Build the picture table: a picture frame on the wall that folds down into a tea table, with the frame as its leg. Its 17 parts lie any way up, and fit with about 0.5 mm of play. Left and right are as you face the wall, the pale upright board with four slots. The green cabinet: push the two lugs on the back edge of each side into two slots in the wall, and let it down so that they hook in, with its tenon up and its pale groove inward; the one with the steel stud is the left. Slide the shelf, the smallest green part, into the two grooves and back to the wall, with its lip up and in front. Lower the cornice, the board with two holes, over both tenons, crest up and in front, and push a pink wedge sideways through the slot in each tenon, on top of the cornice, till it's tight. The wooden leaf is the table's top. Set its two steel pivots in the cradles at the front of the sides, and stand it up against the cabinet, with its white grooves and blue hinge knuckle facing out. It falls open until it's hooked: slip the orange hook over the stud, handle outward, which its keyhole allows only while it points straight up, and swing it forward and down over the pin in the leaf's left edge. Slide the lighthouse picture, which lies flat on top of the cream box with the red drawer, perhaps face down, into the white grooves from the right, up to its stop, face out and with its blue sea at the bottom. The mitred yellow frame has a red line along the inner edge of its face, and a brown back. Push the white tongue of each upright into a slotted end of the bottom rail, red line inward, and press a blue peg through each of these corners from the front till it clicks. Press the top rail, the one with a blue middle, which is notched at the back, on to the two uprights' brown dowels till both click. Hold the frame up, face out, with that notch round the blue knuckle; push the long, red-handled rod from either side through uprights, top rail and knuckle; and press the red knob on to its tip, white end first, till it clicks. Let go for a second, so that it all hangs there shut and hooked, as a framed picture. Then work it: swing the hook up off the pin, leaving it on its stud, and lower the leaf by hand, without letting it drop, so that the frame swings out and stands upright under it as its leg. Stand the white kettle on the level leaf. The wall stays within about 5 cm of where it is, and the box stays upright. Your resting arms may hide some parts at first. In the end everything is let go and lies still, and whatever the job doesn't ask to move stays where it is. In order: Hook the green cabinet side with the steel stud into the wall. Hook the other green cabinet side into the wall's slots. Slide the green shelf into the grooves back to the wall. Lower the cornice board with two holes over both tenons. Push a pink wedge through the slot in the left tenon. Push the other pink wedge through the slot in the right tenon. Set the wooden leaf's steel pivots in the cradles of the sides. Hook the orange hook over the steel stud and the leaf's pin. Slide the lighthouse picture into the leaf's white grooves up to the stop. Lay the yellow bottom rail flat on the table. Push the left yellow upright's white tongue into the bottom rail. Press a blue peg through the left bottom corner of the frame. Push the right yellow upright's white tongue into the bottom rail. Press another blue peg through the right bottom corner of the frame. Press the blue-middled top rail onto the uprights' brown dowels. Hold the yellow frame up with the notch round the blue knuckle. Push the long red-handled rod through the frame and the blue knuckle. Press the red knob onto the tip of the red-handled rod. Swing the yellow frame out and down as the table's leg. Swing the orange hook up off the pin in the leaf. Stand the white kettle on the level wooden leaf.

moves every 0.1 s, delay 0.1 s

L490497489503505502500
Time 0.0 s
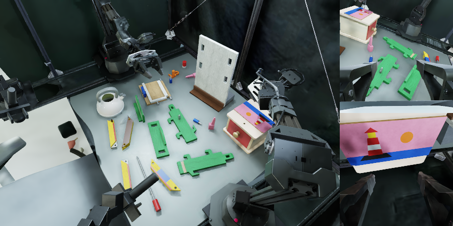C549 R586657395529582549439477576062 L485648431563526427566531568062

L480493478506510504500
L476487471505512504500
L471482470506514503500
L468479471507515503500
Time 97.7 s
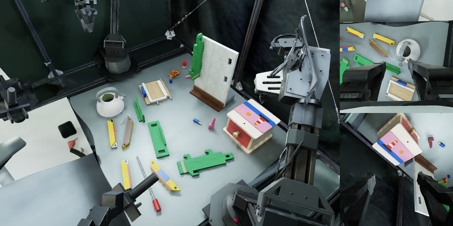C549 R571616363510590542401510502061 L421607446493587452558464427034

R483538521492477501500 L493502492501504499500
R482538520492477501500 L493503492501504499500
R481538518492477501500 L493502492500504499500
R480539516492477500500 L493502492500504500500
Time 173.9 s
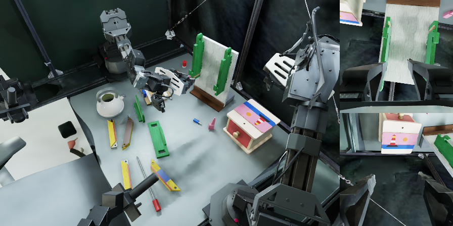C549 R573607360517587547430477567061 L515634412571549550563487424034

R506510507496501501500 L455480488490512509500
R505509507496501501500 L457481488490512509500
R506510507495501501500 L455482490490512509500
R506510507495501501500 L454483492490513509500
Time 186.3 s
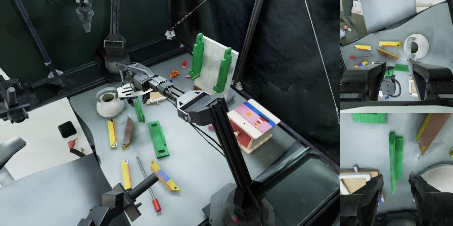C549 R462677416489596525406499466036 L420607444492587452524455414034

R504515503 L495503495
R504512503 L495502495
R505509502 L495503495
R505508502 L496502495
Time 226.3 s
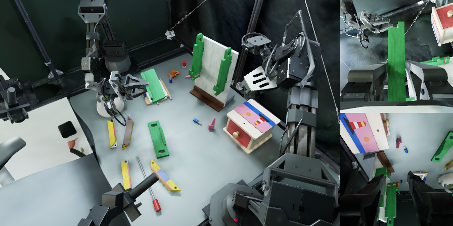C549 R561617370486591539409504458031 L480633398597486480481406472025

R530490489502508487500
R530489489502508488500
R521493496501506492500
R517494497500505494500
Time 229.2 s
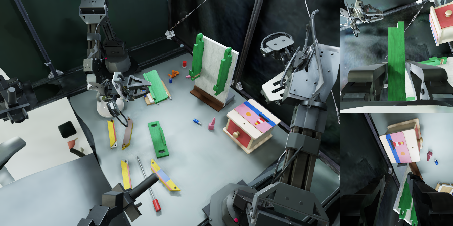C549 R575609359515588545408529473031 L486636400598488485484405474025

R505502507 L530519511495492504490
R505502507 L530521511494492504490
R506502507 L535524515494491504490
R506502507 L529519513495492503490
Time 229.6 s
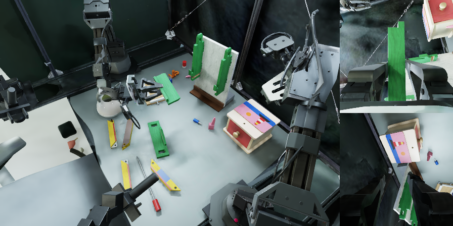C549 R576609359515588545408529473031 L495642404599491494490403479025

R505501506 L527519514495492503490
R503501505 L529520516494491503490
R504501505 L533523519493490503490
R504501505 L528518516495492502490
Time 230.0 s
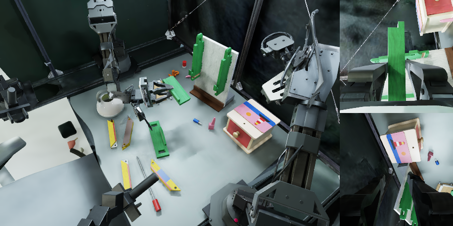C549 R576609359515588545408529473031 L504648409600494504495401485025

R504502505 L526519518495492502490
R504502505 L527521519494491502490
R503502505 L529523521493490502490
R504501505 L525519520494492502490
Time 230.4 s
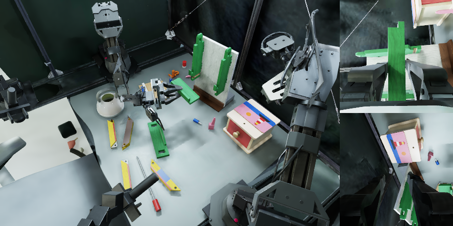C549 R576609359515588545408529473031 L513654414599496513498400491025

R504501505 L521517518495493502490
R504501504 L518514515495494502490
R503502505 L515514514496494501490
R503501505 L515512514497495501490
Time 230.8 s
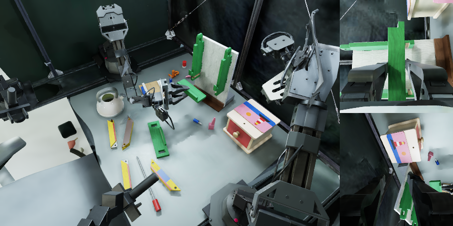C549 R576609359515588545408529473031 L519659419598499520500400496025

R503502505 L513511512497495501490
R504502504 L510509510497496501490
R504502504 L509507509497496500490
R503502505 L508508508498497500490
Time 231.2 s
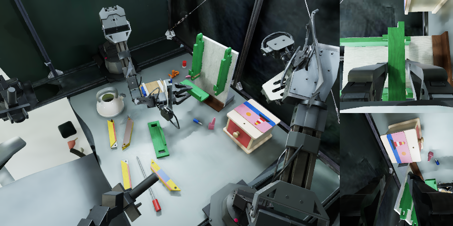C549 R576609359515588545408529473031 L521661422597500523500400498025

R503502505 L509508508498497501490
R503502504 L508507508498496501490
R504501504 L507505507497497500490
R503501505 L505505506498498500490
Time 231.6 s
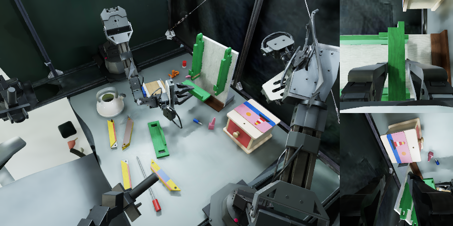C549 R576609359515588545408529473031 L523662424597501525501400500025

R503502505 L504504504
R504502505 L504503503
R504501505 L503504504
R503501505 L503503504
R503502505 L503503504
R503501505 L503503504
R504502505 L503503503
R503501505 L504503504
R503502504 L503502504
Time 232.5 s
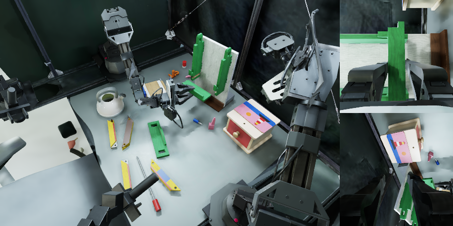C549 R576609359515588545408529473031 L524663424597501526501400500025

R504501505 L502502502
R504501505 L501502502
R504502505 L502502502
R503502505 L502502502
R503501505 L502501502
R503502505 L502502502
R504502504 L501502502
R504501505 L501502502
R504502504 L501501501
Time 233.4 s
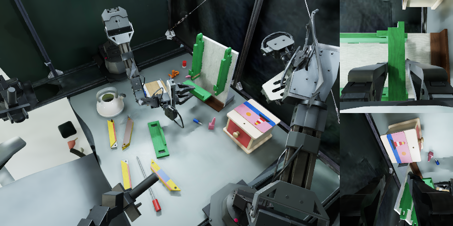C549 R576609359515588545408529473031 L524663425597501526501400501025

R503502505
R504501505
R503501505 L503501503
R504502504 L506501506
R503502505 L507501507
R503502505 L507500508
R503502505 L506500507
R504501505 L506500507
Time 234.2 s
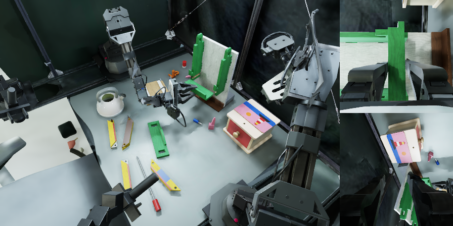C549 R576609359515588545408529473031 L527663426596501526501400501025

R504501505 L504499506
R502501503 L502499505
R502501503 L500498503
R503501503 L499498502
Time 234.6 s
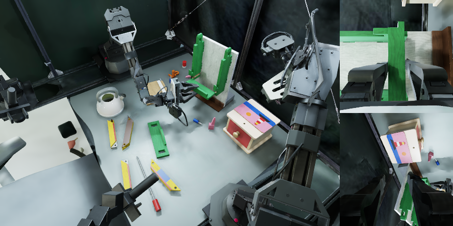C549 R576609359515588544408529473031 L528664428596501526501400501025

R502501502 L499497502
R502501503 L499498502
R502501503 L499499502
R502500503 L499498501
R502501503 L499497501
R503502503 L499497501
R503501503 L499497502
R502501503 L499497502
R502501503 L499497501
R502501503 L499497501
R502501502 L499496501
R502501503 L499497501
R502501503 L499495502
R502501502 L499494503499501500490
R503501503 L499494502
R502501503 L499493501
R502501503 L499494501
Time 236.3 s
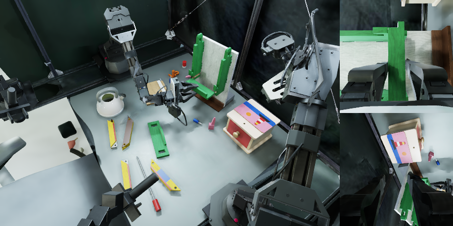C549 R576609360515588544408529473031 L528664428597501525501400500025

R502501502 L499495501
R502501502 L499495501
R502501503 L500495501
R502501503 L500496500
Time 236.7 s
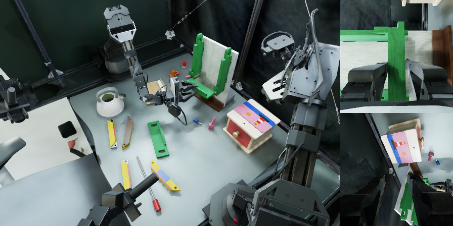C549 R576609360515588544408529473031 L528663428597501525501400501025

R502501502
R502501503
R502501502
R502501503
R502501503
R502501502
R502502502
R502501503
R502501503
R502501502
R502501503
R502501503
R502502502
R502501502 L501502500
R502501502 L503504501
R502502503 L502504499
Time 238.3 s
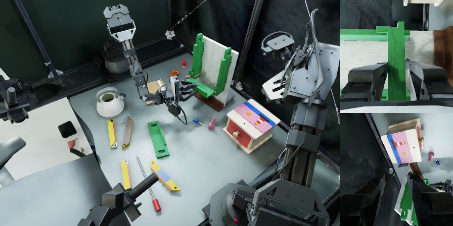C549 R576609360515588544408529473031 L528662428597501525501400502025

R502501503 L501503499
R502501502 L500503498
R502501502 L500504498
R502501502 L500504497
R502501503 L500503498
R502501503 L500504498
R502501503 L501503499
R503501503 L500503498
R503501503 L500503498
R502501503 L500504499
R502502503 L500503498
R502501503 L500503498
R502501502 L500503498
R502501502 L500504499
R502501502 L500504499
R502501502 L501503499
R502501502 L500504499
R502501502 L500504499
R502501502 L501505498
R502501502 L501506497
R502501503 L501506498
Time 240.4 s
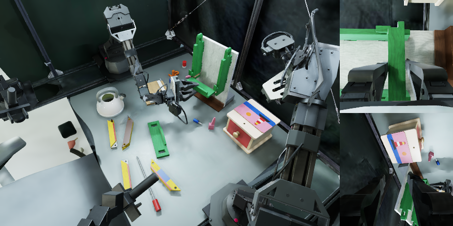C549 R576609360515588544408529473031 L528663429597501525501400502025

R502501503 L501504498
R502501503 L501503499
R502501502 L501503499
R502501502 L501502499
R502500502 L501501499
R502500502
R502500502
R501501502
R501501502
R502501502
R501501502
R502501502
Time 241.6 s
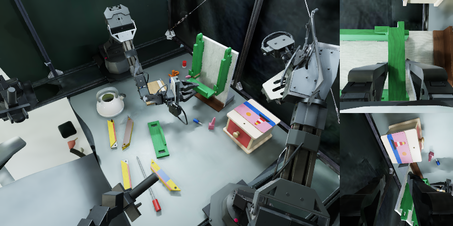C549 R576609360515588544408529473031 L528663428597501525501400502025

R502501502 L500502500
R501501502
R501501502
R502500502
R502501502
R501501502
R501501502
R501501502 L501500502500501500508
R501500502 L503500503
R502500502 L504500505
